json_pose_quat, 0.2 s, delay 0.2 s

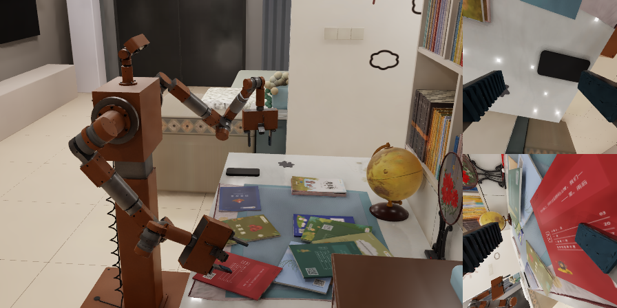R 452 -454 81, 71 44 -54, -46 -28 -84, 88. L 468 411 153, 1 0 -100, -97 -26 -1, 88. Base. Head 0 52. Camera 591 -1721 877, -11 93 -34, 99 12 0
{"right": {"position": [0.452, -0.454, 0.081], "rotation": [0.419, -0.766, 0.429, -0.231], "gripper": 0.088}, "left": {"position": [0.468, 0.411, 0.153], "rotation": [0.001, -0.794, 0.608, -0.003], "gripper": 0.088}, "base": [0.000, 0.000, 0.000], "head": [0.000, 0.908]}

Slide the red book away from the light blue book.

{"right": {"position": [0.455, -0.452, 0.072]}, "base": [0.000, 0.000, -0.001], "head": [0.000, 0.905]}
